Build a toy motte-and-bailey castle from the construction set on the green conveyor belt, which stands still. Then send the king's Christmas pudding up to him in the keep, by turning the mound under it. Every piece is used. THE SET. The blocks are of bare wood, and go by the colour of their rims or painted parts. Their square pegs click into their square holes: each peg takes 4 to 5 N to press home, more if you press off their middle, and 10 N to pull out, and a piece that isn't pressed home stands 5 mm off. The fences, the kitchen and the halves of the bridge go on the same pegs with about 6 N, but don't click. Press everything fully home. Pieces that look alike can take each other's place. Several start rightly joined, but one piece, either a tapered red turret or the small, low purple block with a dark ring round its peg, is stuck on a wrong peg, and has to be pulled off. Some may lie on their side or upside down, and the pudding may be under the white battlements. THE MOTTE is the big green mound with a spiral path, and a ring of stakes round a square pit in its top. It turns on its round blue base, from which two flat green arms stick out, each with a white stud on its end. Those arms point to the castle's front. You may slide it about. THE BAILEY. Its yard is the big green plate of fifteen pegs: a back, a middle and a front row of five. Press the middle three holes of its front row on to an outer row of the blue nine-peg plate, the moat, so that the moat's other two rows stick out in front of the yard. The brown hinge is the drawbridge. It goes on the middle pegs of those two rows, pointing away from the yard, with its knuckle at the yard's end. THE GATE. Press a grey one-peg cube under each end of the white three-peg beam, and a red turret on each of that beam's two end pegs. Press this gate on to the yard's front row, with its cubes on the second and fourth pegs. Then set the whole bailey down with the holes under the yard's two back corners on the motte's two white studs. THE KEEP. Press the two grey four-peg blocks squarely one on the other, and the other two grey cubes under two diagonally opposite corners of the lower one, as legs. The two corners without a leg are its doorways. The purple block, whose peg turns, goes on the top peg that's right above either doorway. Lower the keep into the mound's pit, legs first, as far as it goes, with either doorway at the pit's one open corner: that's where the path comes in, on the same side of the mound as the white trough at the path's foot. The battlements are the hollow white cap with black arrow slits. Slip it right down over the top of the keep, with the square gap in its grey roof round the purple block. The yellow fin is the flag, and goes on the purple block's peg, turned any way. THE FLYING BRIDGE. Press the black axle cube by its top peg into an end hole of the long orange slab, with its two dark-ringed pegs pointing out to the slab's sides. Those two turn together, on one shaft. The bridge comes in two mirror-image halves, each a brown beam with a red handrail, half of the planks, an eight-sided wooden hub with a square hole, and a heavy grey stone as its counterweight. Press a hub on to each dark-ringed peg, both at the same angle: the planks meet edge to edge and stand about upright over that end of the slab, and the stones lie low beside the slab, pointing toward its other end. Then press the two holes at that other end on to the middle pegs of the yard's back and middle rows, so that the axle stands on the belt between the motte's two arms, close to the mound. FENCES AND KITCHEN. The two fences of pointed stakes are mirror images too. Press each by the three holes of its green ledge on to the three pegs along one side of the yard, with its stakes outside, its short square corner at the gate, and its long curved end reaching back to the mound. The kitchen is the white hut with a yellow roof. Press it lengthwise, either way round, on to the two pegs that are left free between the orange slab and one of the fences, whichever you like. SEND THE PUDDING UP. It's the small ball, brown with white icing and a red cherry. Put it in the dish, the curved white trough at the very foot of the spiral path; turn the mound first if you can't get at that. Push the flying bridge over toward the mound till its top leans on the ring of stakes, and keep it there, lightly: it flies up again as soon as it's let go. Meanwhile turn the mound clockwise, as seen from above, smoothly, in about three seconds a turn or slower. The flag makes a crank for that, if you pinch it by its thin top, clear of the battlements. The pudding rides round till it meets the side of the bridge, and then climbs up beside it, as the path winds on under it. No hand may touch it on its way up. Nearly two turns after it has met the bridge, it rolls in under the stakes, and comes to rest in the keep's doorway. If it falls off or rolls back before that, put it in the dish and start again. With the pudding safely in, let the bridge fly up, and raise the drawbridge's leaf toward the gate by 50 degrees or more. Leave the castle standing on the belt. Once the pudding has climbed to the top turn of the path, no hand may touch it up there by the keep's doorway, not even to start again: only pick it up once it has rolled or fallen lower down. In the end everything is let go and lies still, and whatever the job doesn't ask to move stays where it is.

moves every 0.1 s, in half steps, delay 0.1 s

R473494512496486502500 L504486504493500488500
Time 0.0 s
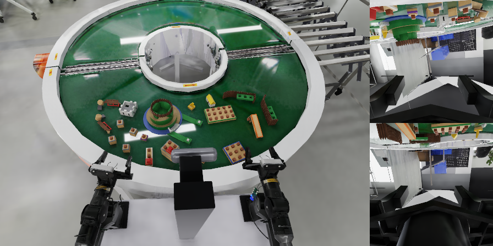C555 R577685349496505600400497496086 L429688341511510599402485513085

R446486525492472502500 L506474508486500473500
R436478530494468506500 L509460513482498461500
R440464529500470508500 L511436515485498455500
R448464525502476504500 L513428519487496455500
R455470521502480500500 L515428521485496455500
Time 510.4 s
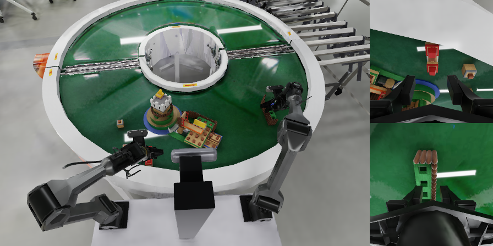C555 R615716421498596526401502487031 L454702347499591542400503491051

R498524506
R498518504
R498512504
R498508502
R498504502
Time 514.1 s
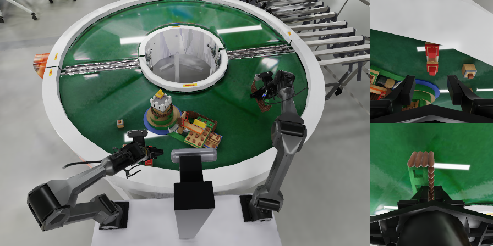C555 R595696426495593536404506473009 L454702347499591542400503491051

R431460482506488498492
R427460480506486498492
R427460478506486498492
R427462476506486498492
R427464472504486500492
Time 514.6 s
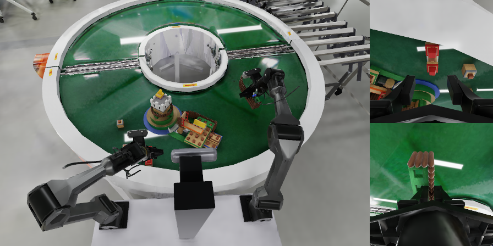C555 R578688423491592539408508461009 L454702347499591542400503491051

R430468470504486500492
R430472468504486500492
R428474464504486500492
R428474464504486500492
R430478462504486500492
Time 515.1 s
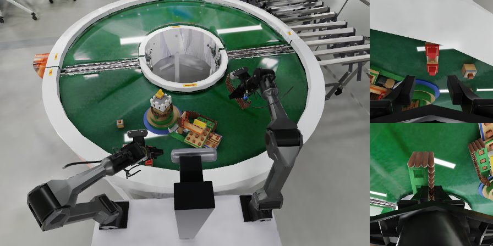C555 R562681417486591540414509450009 L454702347499591542400503491051

R430480458504484500492
R432484458502484500492
R434486456504484500492
R432488456504484502492
R434490456504484502492
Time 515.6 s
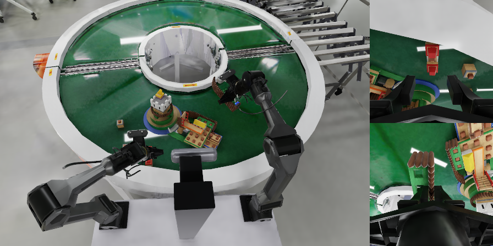C555 R546677408480590539421510439009 L454702347499591542400503491051

R432492458504484502492
R432496456504484502492
R432498456504484502492
R434504456504484502492
R435510454504484502492
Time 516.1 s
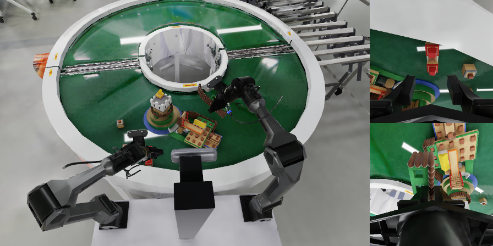C555 R530674395474589536432510427009 L454702347499591542400503491051

R437514454504484502492
R439524454500484502492
R442532455498484500492
R444536457498484500492
R448548459496486498492
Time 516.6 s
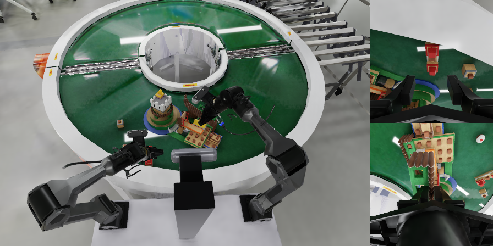C555 R519678384470590531442509419009 L454702347499591542400503491051

R454560463492486496491
R458566466490488495491
R467578474488492493491
R473592482487494489491
R479596489485496487491
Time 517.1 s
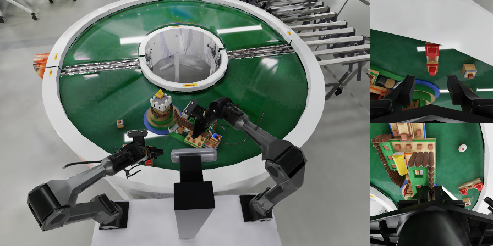C555 R511688374470593523452506413009 L454702347499591542400503491051

R486574495488498491491
R494564500492500494491
R498560504494502496491
R498560504494502496491
R498556502494500494491
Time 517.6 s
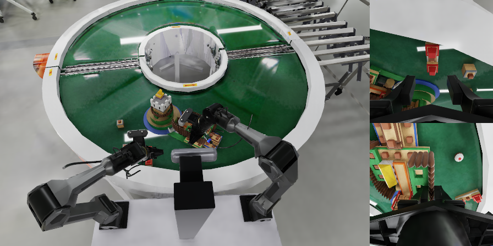C555 R509700372474595517454503411009 L454702347499591542400503491051

R498548502494500494491
R500542502494500496491
R502540502496500496491
R502540502
R502540502496500496491
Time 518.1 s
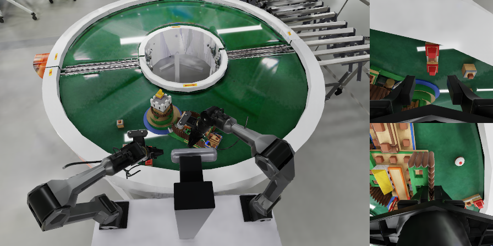C555 R508704372475596515454502411009 L454702347499591542400503491051

R502540502496500496491
R502534502496500496491
R502528500
R502524500
R502522500
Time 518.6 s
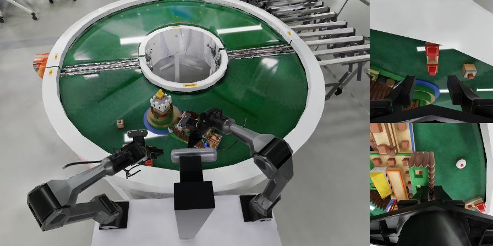C555 R508707372476596514454502411009 L454702347499591542400503491051

R504522500
R504522500
R504522500
R502520500
R502520502
R502518500
R502516500
R502514500
R502514500
R502514500
R502514500
R502514500
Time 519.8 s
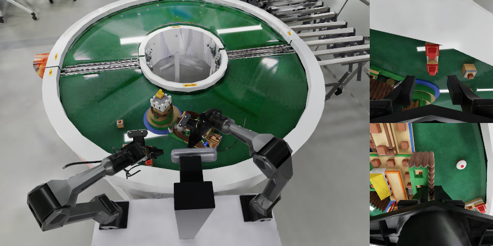C555 R508708372476596514454502411009 L454702347499591542400503491051

R502512500
R502506500
hold
hold
hold
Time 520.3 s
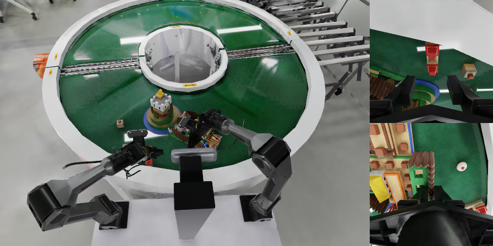C555 R509710372477596513454501411009 L454702347499591542400503491051

R502504500
R502508500498502498491
R502512500
R502514500
R502514500
R500514500
R500516500
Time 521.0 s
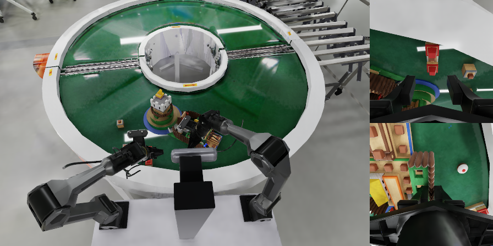C555 R509712372478597513454501411009 L454702347499591542400503491051

R500516500
R498512506
R493508510
R493504510
R493498510
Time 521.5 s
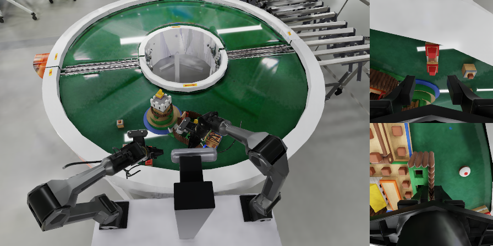C555 R509715372479597512453501411009 L454702347499591542400503491051

R496494508
R496494506
R498494506
R498494506
R498494506
R498494506
R498494506
R498494506
R498496504
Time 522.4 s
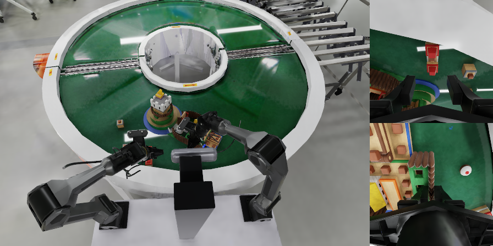C555 R508715373478597512454501411009 L454702347499591542400503491051

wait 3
R500498502
R500498504
R500500504
hold
R502502502
R502504502
R502504502
R504506500
R504508500
R504510498
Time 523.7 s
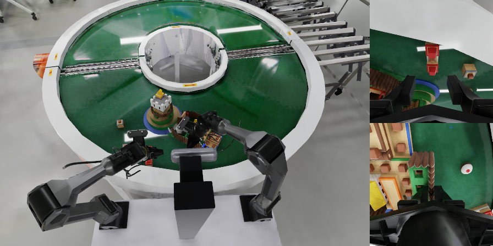C555 R508716373478597512453501412009 L454702347499591542400503491051

R504508496
R504506494
R502506494
R500506492
R500504498
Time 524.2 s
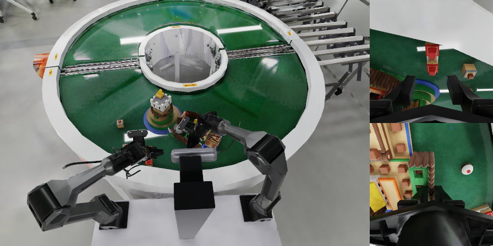C555 R508716373478597513453501412009 L454702347499591542400503491051

R500504502
R502504504
R504502506
R508502504
R510502505
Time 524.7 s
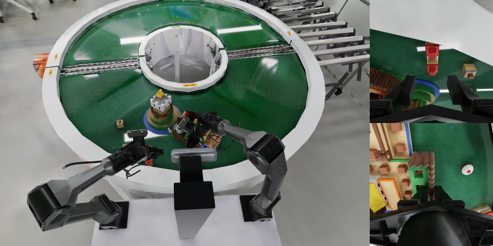C555 R508717373478597512453500412009 L454702347499591542400503491051

R510502501
R510502497
R508502496
R506504494
R515524485494500492491
R523544475487500487491
R532558464481500483491
R541570452475500477491
R541568454475498477491
R541566456477498479491
R539566456477500479491
R539566456477500479491
R528550470485500485491
R517532481490500491491
R508518492498500496491
R502504500502500500491
R504506500
R504508498
R504508500
R504508500
R504508500
R504508500
R504508498
R504508498
R504506500
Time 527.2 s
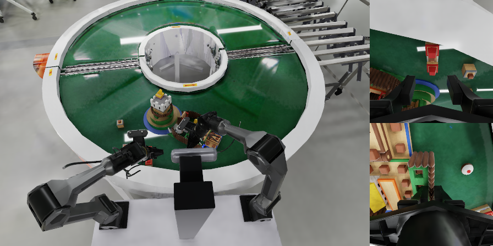C555 R508717373477597512453500412009 L454702347499591542400503491051

R504506500
R504506498
R504506498
R504506498
R506506498500500496491
R506508496498500492491
R506506496498500494491
R506506496
R504506496
R502506494
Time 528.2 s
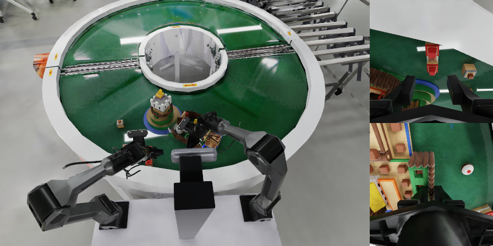C555 R508717373478597513453501412009 L454702347499591542400503491051

R504506492
R505506490
R507506490
R509506490
R510506493
R512506497
R512506501
R512506503
R508506504
R506506504
R502506502
R500506498
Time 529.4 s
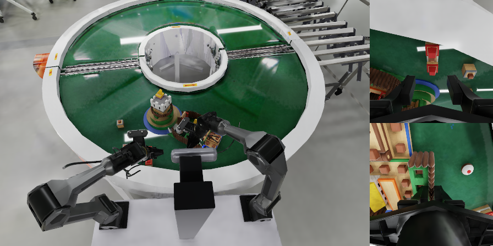C555 R508717373478597513453501412009 L454702347499591542400503491051

R500504494
R501506490
R505506488
R507506488
R509506490
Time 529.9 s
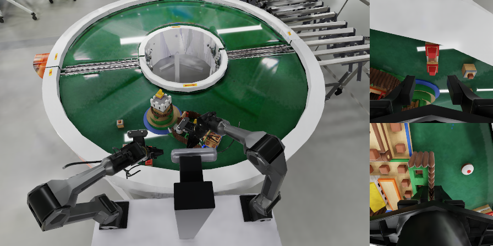C555 R508717373478597513453501412009 L454702347499591542400503491051

R510508495
R515526485491500489491
R521546477483500483491
R532562464475500479491
R543576450469500474491
R541574452471500474491
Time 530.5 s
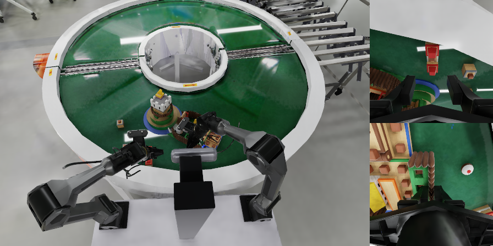C555 R508717373478597513453501412009 L454702347499591542400503491051

R539570456473500476492
R539570456473500476492
R539570456473500476492
R528552470481500483492
R517536483489500487492
R508518494494500494492
R500502504500500498492
R502506502
R502508500
R502508500
R502508500
R502508500
R502508500
R502506500
R502506500
R502506500
R502506500
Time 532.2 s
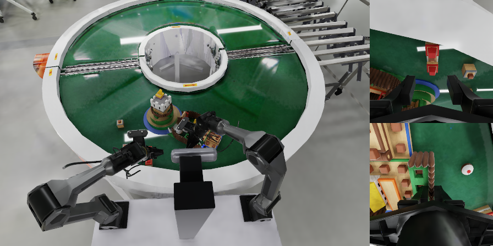C555 R508717373479597513453501412009 L454702347499591542400503491051

R502506500
R502506500
R502506500
R511528489491500489492
R519548477483500481492
R528562466477500479492
R539576454473502474492
R547590443468502472492
R556602431462502468492
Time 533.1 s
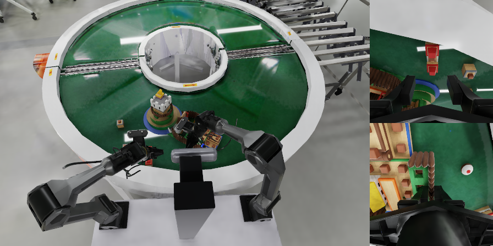C555 R507716373481598511453501412009 L454702347499591542400503491051

R554594435464500470492
R552586437466500472491
R500500500500500500491
R500500500500500500492
R504512494
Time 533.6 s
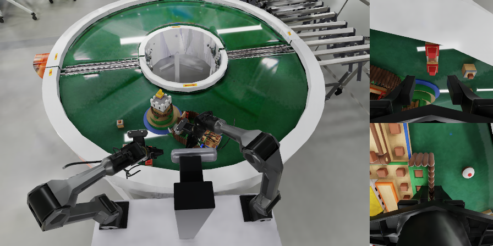C555 R508719373483598510453501412009 L454702347499591542400503491051

R504510494
R504510494496500498515
R504510494496500498515
R506512492496500498511
R508510492
R508510492
R508510492
R508508492
R508504492
R508494492
R510484493
R511474491
R511462491
